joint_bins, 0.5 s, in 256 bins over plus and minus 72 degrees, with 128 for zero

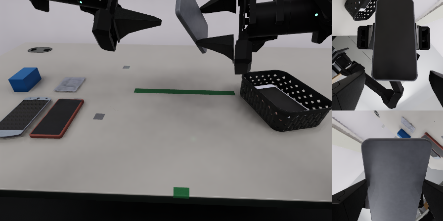R joints 20 105 37 50 -52 123, 324 -55 202, 27 95 -18, -72 8 -69, 70. L joints -24 95 45 33 67 -118, 291 33 250, -1 -99 -14, 72 -10 68, 79. Camera -100 10 302, 81 1 -59, 2 -100 1

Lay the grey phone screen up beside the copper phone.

129 129 127 134 130 131 189 127 129 129 128 127 127 254
